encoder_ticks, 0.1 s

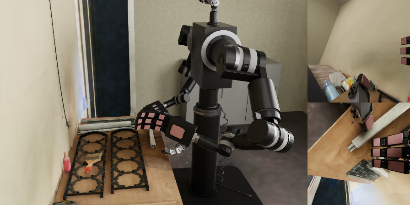R joints 101 -59 -152 -82 -125 26 120, 347 -301 19, 14 63 -77, 99 -14 6, 45, tips -25 92 160, -30 137 165, -35 159 141, -32 178 114. L joints 81 39 157 108 110 -52 128, 361 475 280, 80 -1 -60, -60 -3 -80, 122, tips -34 -91 164, 70 -223 214, 64 -250 189, 61 -267 155. Camera 519 1714 939, -10 -93 -34, -99 10 0
3196,1376,317,1116,629,2349,3413,45,-25,92,160,-30,137,165,-35,159,141,-32,178,114,2965,2495,3832,3275,3302,1457,3501,122,-34,-91,164,70,-223,214,64,-250,189,61,-267,155

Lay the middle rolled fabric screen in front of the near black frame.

3188,1381,333,1097,630,2333,3407,45,-24,92,160,-30,137,165,-34,160,142,-32,178,114,2965,2495,3832,3275,3302,1457,3501,122,-34,-91,164,70,-223,214,64,-250,189,61,-267,155
